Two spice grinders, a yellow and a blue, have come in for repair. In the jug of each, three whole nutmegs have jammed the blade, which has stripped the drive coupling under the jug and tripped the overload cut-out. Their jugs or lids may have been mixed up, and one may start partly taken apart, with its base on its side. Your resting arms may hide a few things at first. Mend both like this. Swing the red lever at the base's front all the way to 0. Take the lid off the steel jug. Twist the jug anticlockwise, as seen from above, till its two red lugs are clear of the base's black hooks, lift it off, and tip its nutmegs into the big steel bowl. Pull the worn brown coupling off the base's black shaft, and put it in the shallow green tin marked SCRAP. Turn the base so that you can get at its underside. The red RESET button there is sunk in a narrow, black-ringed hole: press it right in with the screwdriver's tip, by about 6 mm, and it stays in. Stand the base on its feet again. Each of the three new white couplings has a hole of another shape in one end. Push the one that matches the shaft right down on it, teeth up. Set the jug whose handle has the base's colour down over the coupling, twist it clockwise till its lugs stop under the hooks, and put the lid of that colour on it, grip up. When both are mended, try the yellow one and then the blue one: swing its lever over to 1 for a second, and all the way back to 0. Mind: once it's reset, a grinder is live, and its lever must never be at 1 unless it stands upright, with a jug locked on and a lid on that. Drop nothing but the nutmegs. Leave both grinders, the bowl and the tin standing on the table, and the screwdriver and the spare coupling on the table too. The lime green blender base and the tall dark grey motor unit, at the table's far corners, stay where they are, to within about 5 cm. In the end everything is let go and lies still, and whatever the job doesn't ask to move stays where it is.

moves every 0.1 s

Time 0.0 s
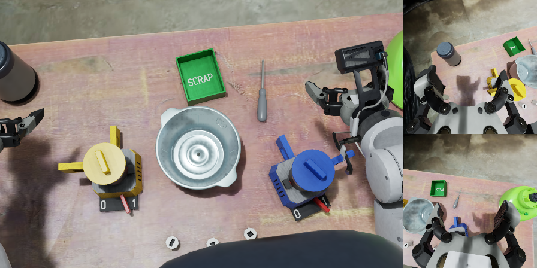C578 R562706324481559579597501523121e585701203 L416704310514560579599499483121e439697198

L485500502493501502500
L470501503486501504500
L473496505490500504500
R509506494500498500500 L474496505490501504500e452482513
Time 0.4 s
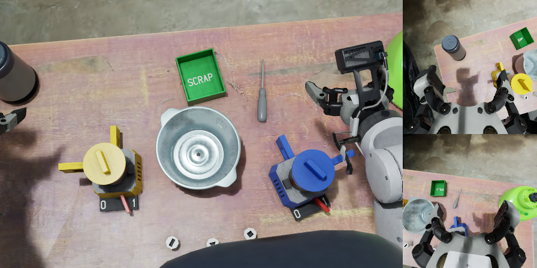C578 R562706323480559579597501524121e585701202 L408705311513572569598500482121e429694204

R517513489499496500500 L469500504485502504500e442475515
R518512490498498499500 L472499503489501505500
R519513490499497498500 L474498503489501504500
R520515487499495499500 L470501499484502504500e442456509
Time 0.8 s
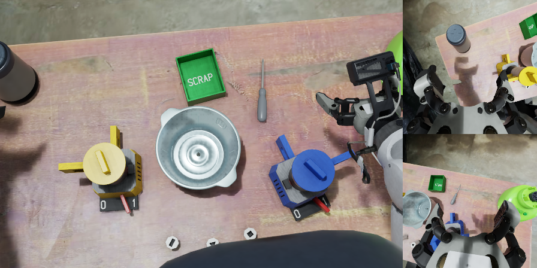C578 R567710320475559577595501530121e589699198 L397705311511584554598500480121e411684208

R518514489498498499500 L473498500489501505500e451461503
R519513490498498499500 L488503493489501506500
R520515487499495499500 L502509487484503504500
R525520484498496498500 L514511487482503505500e466452511
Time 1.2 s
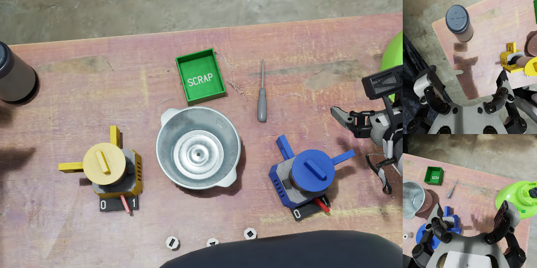C578 R575715315471560575594501535121e594697192 L395707307508593536598500478121e396669210

R523520482498496498500 L523513488482502506500e473452517
R515513488499497499500 L519510492488503505500
R514514486498497499491 L516508493489503504500
R513517483499495500491 L521511490486501504500
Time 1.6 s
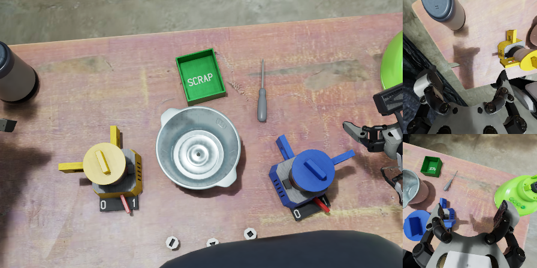C578 R580721310467561572591500541117e597694187 L404712303505599517597499476121e388656214

R514521478498495499469 L505508482494500503500
R513522476498496499474 L483502476504499502500
R508514485499497499483 L481502480504498501500e483474472
R506514486498498499472 L504502479504499500470e487474476
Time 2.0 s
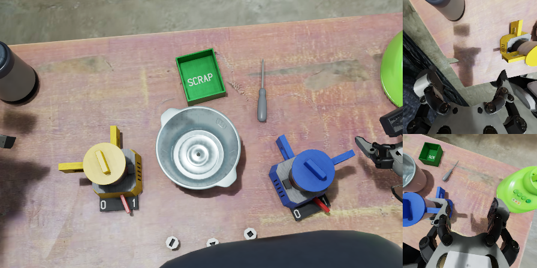C578 R584727303464562569589500546085e599691181 L402713297503598519597501478116e383645208

R503513484499497499475 L520500477508498500470
R504515482499497500483 L521501474507499500480
R503514482499497500472 L523503473506499500467
R502514482499497500475 L525502475507499499470
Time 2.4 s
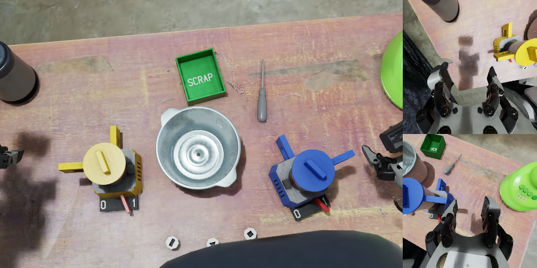C578 R585732297461563567586500551050e600689176 L411713289503595531598503481073e380635199

R500515482499497500483 L529502472507499499481
R501511488 L517503481503499500500
R499510488499498500483e506492492 L518506481503500499471
R497511485499496500484e509489490 L523507481507498499471
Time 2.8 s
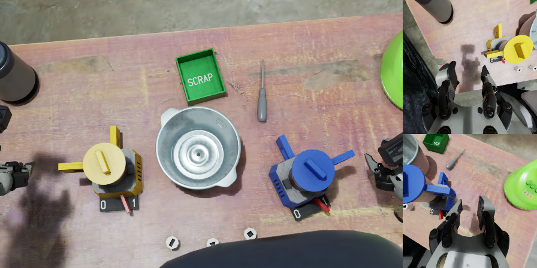C578 R585735292458563566584500554031e601686173 L420713283502592540599504484044e379627195

R497514481498496499489 L528510474507499499481
R495514481498496499500 L528514476507499498487
R492514481499496500500 L527518477507499498490
R492513482499496500500e508488490 L526519479506499498494
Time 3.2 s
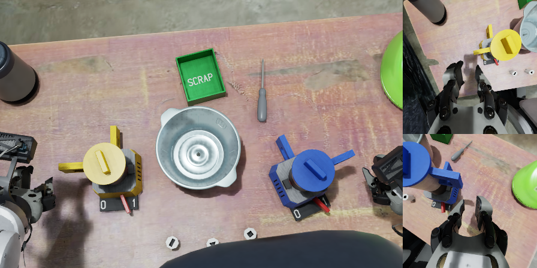C578 R583740285455563563581499559025e602683169 L430718276502586551599505487025e379626193

R491513481499497500500e511486490 L527522481506499498500
R490513481499496500500 L526526484507499498500
R489512481498496500500 L527528482506499497500
R489511482499496500500 L525529484506498497500
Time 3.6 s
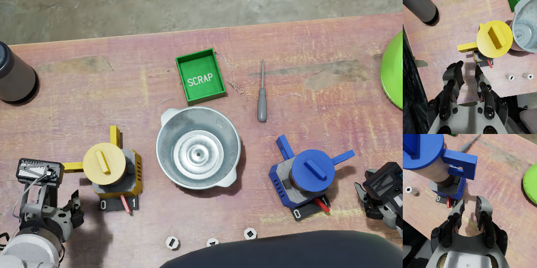C578 R580744279452564560578499563025e605679166 L440727271503579561599505490024e380637193

R488511482499496500500e508489493 L524531486506498497500
R488512481499496500500e510488494 L524532486506498497500
R493508487499497500500 L515521489503499498500
R493508487499497500500 L515521489503499498500e511528486
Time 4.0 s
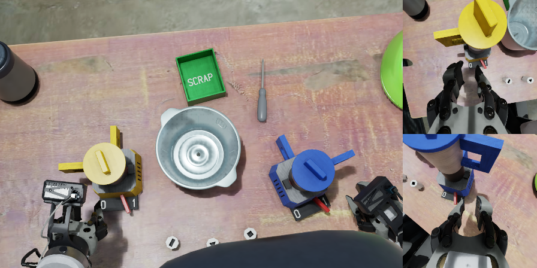C578 R576747273450564558575500566025e607676164 L448736268504574568600503492024e384651191

R491509486499496500500 L518524492507499499500e517536481
R489511483499496500500 L521530486506498498500
R493507488 L514520490503498498500
R494506490499498500500e507493499 L512517491502498498500
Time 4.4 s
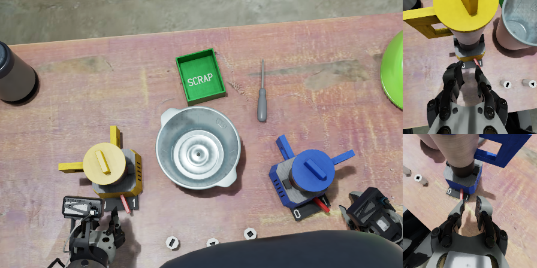C578 R573750268447564556572500569025e607674162 L455745266503568574600501494024e390663186

R494506491e508493500 L511514495504499499500
R494507490 L511516492503499499500
R496506491499498500500 L508513494e514515482
R497504493 L507511495502500500500e514513481
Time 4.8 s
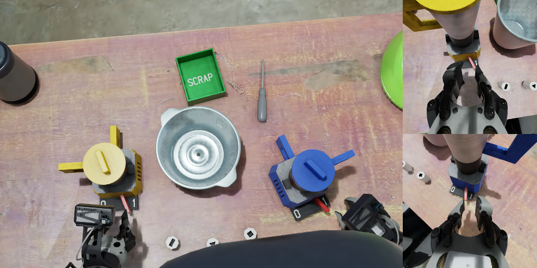C578 R571752266446565554571500570025e609672162 L459749264504564576600501494024e395668182

R497503495 L504508496
R497503495 L504507496501499499500
R497503496500499500500 L504505498
R497503496 L504507497501499499500e511507487
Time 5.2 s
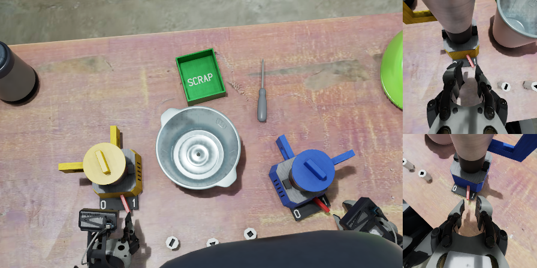C578 R570753264446565554570500571025e609672162 L460752263503562578600500495024e398671178

R498503496 L505506498e512508484
R499502496 L502506496501499500500
R499502497 L500503498
R499501498
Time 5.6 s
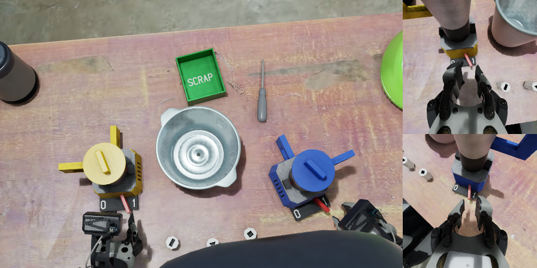C578 R570753263446565553570500572025e609672162 L461754262503561579600500496024e401673175

hold
hold
R495507503499499501500 L500506505
R490513506 L500512510500501500500
R490515508 L500514513
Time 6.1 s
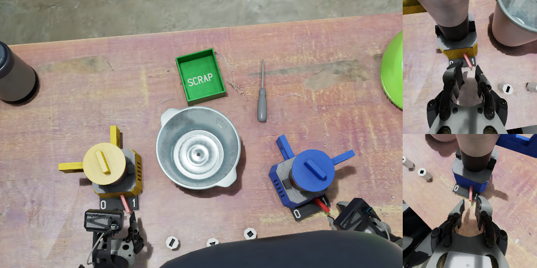C578 R568756264445565552569501572025e608674164 L461757264504561579600500495024e403675175

R492514509 L500512513
R492514509 L501512511e513510496
R492513509 L500512511e513510495
R490507502500504500500 L492509504499503500500
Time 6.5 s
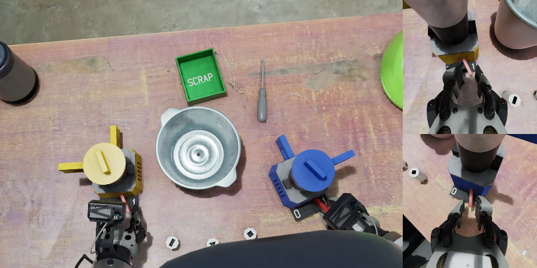C578 R565762267446565553570501571025e606678166 L462761268505561579600500494024e406678176

R488502496500509500500 L486504499499508500500
R484500491500511501500 L481500498500510501500
R483500490500511501500 L481499498500510501500
R484500493500513501500 L483499500500510501500
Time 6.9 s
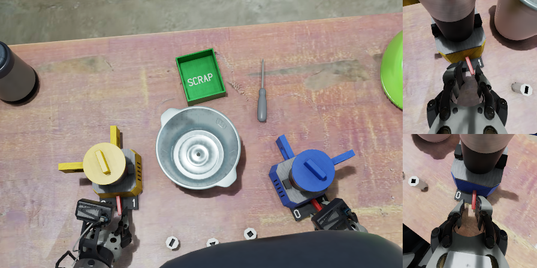C578 R561762265455565561580499560025e598678160 L456762267517562577598499480024e399672177

R485499495499513501500 L485500502501510501500
R487499496499511501500 L487500503501508501500
R492499498500506501500 L491500504500504501500
R493500499500505501500 L493499504500504500500
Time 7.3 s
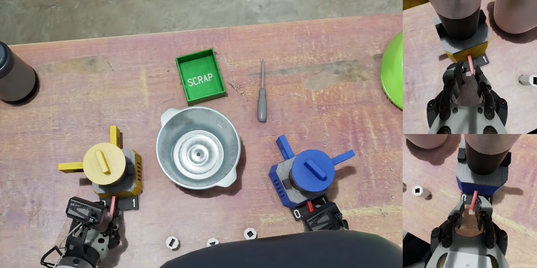C578 R557762264463565566587500549025e590677156 L453762267524562575595499470024e395668179

R494500499500507501500 L494499504500505500500
R491500499500508501500 L490499505501505501500
R491500499500508501500 L491499505501505501500
R491499499500506501500 L492499505501505501500
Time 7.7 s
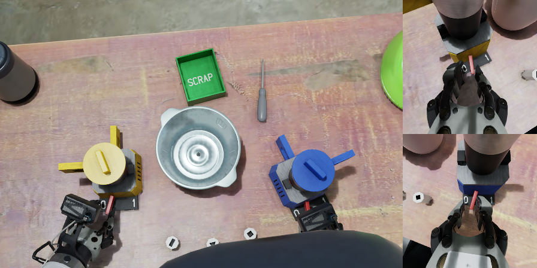C578 R555762264470565570592500539025e585677154 L450762267530562573593499463024e393665180

R494499499500503501500 L495499504
R497499499 L497499503
L498499503
L498499503
L499499502
L499499502
L499499502
L499499502
L499499502
hold
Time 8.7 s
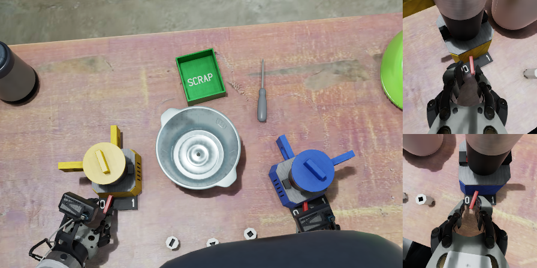C578 R554762263471565570593501538025e583677154 L450762268531561573592500461024e392664181

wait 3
L498488492
L496476484500501500500
R502495497 L497469485
R505489493 L499467492498502499500
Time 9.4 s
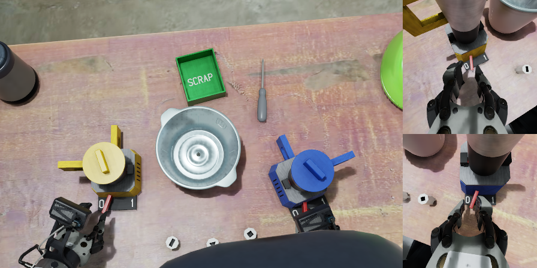C578 R553761263470565570592501538025e583676153 L448754265531561573592501461024e388657181

R506490493500501499500 L501474497
R508492493 L500475502
R507491493 L500471505
R508490493 L501465509
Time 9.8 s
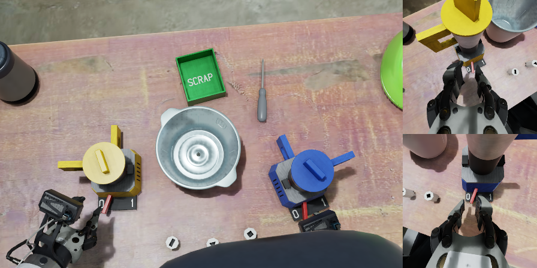C578 R554757260471565571593501538025e584672150 L447742267532561572592500460024e383646184

R507494496 L502479504
R506492497 L502479504
R506487497500500500500 L500474507
R506485497501499500500 L501468510500499500500
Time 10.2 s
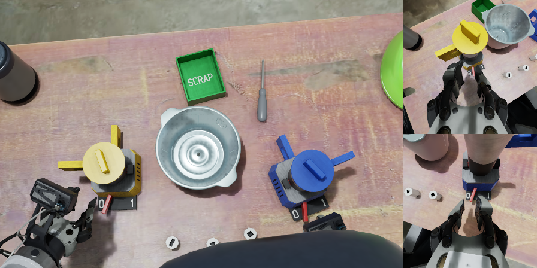C578 R556752258470564571593502538025e585668148 L447729271531561572592500460024e381637188

R506480499502497500500 L502467512500497500500
R504473502503495501500 L504465515499495500500
R504468504503494501500 L505470517499492500500
R504468504503493500500 L507476517499490500500
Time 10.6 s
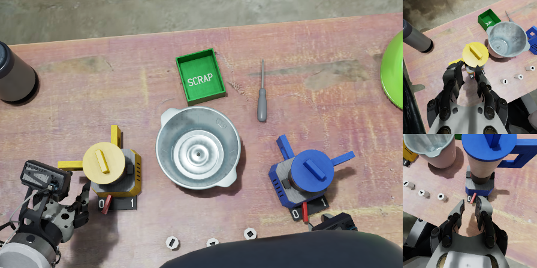C578 R556741259463561570590503544025e589664146 L447718277523563574595501470024e380632191

R504468505504493500500 L509485517498487499504
R504468505504494500500 L510489519498485498500
R504468504504494501500 L512493519498483497506
R503467504504493501500 L513497518497482498500e526570501
